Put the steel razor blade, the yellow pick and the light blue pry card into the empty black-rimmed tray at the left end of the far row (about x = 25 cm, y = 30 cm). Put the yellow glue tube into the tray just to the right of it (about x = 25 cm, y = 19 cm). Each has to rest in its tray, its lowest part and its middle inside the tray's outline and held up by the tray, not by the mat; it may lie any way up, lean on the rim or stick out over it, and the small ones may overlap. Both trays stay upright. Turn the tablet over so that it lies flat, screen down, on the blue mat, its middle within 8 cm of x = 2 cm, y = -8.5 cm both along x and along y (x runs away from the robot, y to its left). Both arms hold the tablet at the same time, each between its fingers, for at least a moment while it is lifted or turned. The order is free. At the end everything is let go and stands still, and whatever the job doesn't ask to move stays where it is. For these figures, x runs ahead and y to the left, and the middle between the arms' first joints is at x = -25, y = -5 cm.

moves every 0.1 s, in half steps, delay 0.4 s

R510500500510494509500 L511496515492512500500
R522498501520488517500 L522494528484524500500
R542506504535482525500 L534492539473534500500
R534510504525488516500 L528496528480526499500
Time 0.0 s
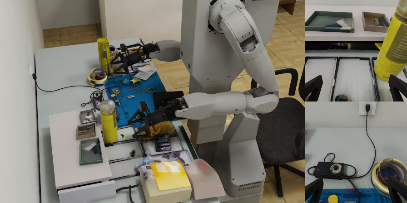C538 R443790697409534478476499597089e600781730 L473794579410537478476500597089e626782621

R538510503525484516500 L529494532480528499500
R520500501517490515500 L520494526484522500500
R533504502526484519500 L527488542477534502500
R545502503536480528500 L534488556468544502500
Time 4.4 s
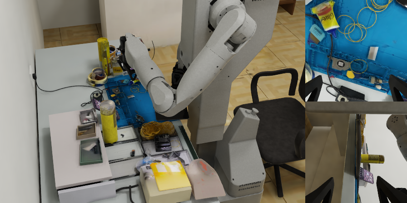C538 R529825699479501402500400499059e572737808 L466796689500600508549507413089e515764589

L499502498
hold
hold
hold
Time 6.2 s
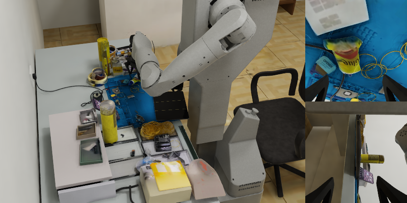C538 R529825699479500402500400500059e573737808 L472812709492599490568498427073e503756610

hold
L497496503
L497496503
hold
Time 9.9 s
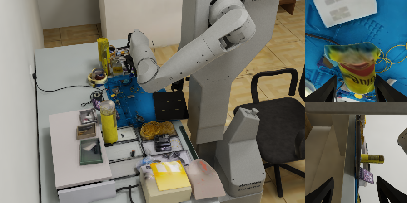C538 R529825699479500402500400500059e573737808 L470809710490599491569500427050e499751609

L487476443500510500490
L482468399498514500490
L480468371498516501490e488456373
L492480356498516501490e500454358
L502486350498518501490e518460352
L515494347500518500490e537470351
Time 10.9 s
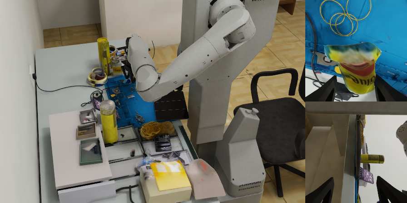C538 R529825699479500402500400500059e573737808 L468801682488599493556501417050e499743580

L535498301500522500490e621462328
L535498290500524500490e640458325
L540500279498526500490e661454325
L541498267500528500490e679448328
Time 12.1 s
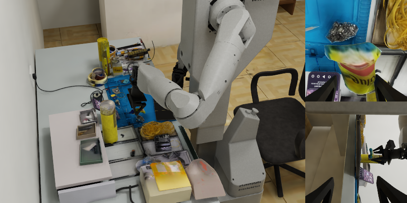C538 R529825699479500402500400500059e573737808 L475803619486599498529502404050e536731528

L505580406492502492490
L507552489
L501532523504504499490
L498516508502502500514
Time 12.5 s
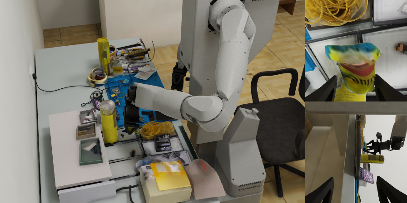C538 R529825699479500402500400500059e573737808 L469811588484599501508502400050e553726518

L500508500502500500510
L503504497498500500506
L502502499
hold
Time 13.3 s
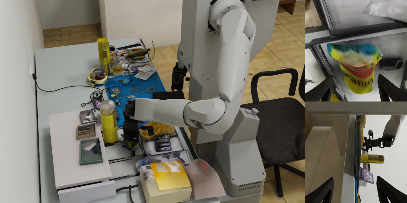C538 R529825699479500402500400500059e573737808 L470821582487599500506501400060e556727518

hold
L503472503
L509442506
L524424537502504499500
L532416562500506498500
L540442596501510496500
L538468621503514497500
L520488635503514495500
L508496636503512495500
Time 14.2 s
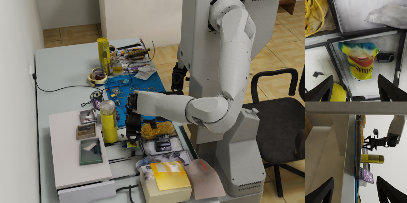C538 R529825699479500402500400500059e573737808 L474811585488599498506499400060e556725517

L488498641503510497500e416566574
L480500639503508497500e415568584
L479508643503506497500e413564594
L478506649503508497500e405554602
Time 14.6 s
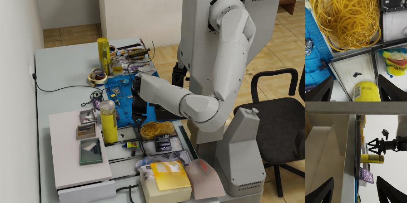C538 R529825699479500402500400500059e573737808 L480805607491600499499499400060e547729522

L474504656503508497500e402546614
L472502664501510496500e399540623
L473504668501510496500e399534634
L471502676501510496500e400528644
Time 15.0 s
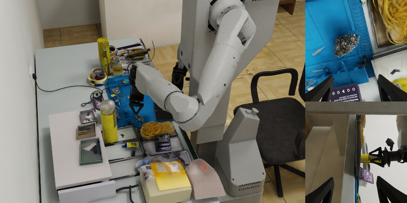C538 R529825699479500402500400500059e573737808 L477805629493600500495499400060e533739535

L467500683501510496495e401522657
L467500692501510496495e405518666
L467500698501510496500e411512678
L466500704501510496500e417508687
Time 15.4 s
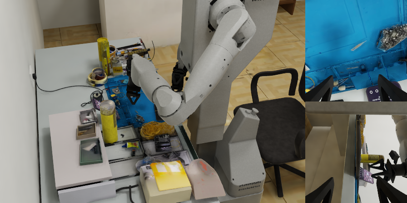C538 R529825699479500402500400500059e573737808 L473807651496600500491500400060e519745552

L467500710501510496500e424502698
L465500718501510496500e432498708
L467508716501512496500e446498711
L469518715501512496500e461498715
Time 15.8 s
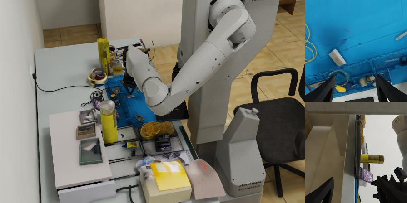C538 R529825699479500402500400500059e573737808 L469808672497600501487500401055e508748571

L478538682501510496500e481508687
L484554648501506496500e498516658
L493554610e511522620
L503550571e518524579
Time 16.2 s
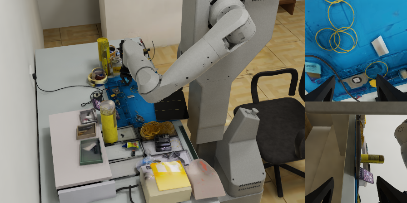C538 R529825699479500402500400500059e573737808 L464809694499600500485500401055e500749591

L511526532
L503508503
L491500494
L491498496
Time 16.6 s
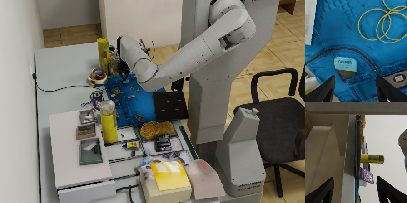C538 R529825699479500402500400500059e573737808 L460816714500600500482500402055e499750611

L494496499
L496496499
L496498499
hold
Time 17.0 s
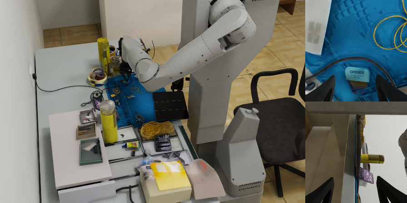C538 R529825699479500402500400500059e573737808 L462819716501600500481501402055e500752615

hold
hold
L500506500
L498512501
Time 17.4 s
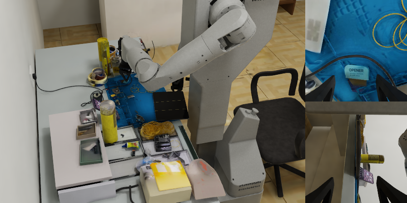C538 R529825699479500402500400500059e573737808 L462819716501600500481501402055e500752615

L500514502
L501514502500502500500
L505516505e517520508
L505512505e518522511
L511512505
L507510504
L501508502
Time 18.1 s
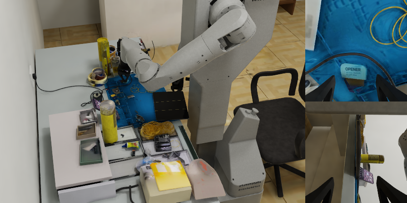C538 R529825699479500402500400500059e573737808 L460821715500600500481500402055e501753615

L501510502
L505510503
L505510503
L505510503
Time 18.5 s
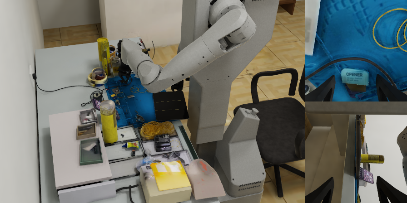C538 R529825699479500402500400500059e573737808 L460823715501600500481501402055e503755616

L505510503e513514507
L505510505e513514507
L509512506
L507512504
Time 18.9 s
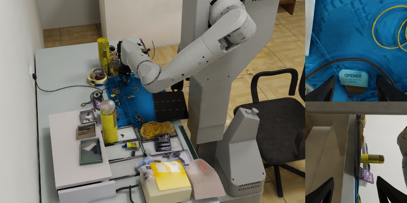C538 R529825699479500402500400500059e573737808 L460824715500600500481500402055e503755617

L500500500
hold
hold
L503502503
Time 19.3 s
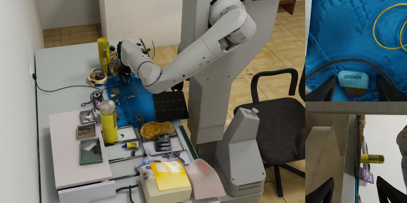C538 R529825699479500402500400500059e573737808 L460825715500600500481500402055e504757617

L503504503
L501504502
L501504502500500500477
L501502502500500500477
L502504499500500500489
L502504499500500500494
L502504500500500500494
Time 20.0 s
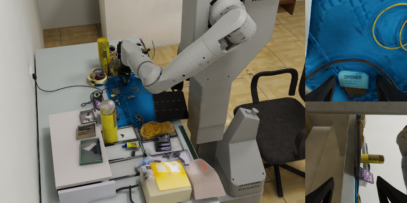C538 R529825699479500402500400500059e573737808 L460825715500600500480500402049e504757618

L503502503500500500494
L504488501500500500504
L502474499
L500460498
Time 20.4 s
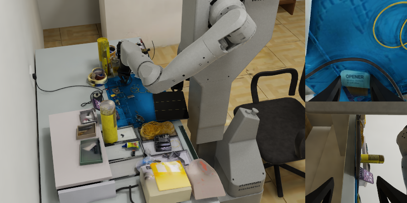C538 R529825699479500402500400500059e573737808 L459825715500600500481500402038e504757617

L498452500
L490456498
L493468496
L495484495e485484492
L497492497e489486495
L493494496
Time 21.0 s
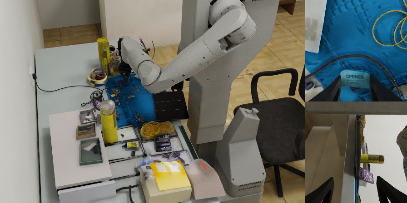C538 R529825699479500402500400500059e573737808 L461819716501600500480501402038e503755617

L495494497
L497496497
L497496497
L498496500
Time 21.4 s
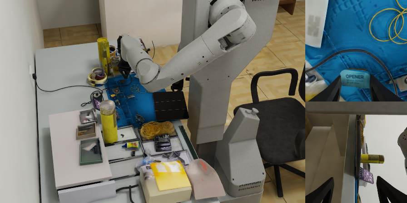C538 R529825699479500402500400500059e573737808 L460816716500600500480500402038e501753616

hold
hold
hold
L502482474500494502500
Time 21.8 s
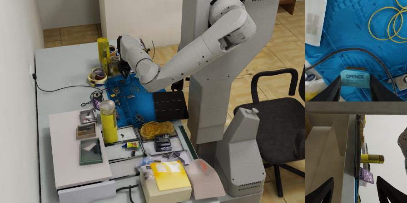C538 R529825699479500402500400500059e573737808 L460816716500600500480500402038e501753615

L503466447500490502500
L505458406499486504500
L504460377497480505500e492474374
L515476357497480503500e499468355
L517484350497484503500e512470351
L524494345499484504500e531476349
L534502339499482504500e546478347
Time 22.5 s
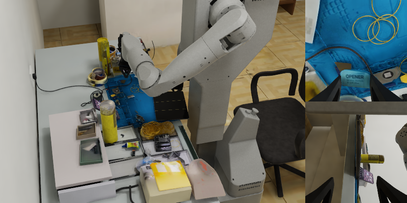C538 R529825699479500402500400500059e573737808 L462809706499600501488501401038e501753604

L538504330497482503500e559476344
L536504321497482503500e570474340
L538502314499480504500e585468338
L540502306499478506500e599464335
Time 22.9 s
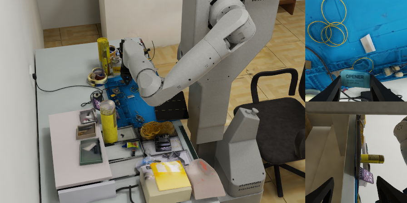C538 R529825699479500402500400500059e573737808 L465805683496600500498500400038e503748581

L544502299497478503500e615462335
L548502289497478503500e630456334
L550502282499476506500e646450336
L554502274499476506500e659444340
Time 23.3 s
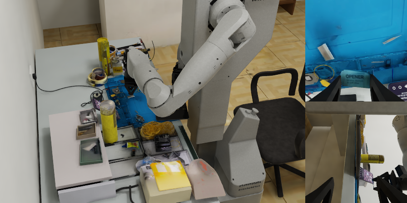C538 R529825699479500402500400500059e573737808 L470806661495600499506500400038e512745561

L554500266499474506500e675436343
L556500256497474505500e685426350
L553500245497472505500e691420360
L548500240497472505500e695412371
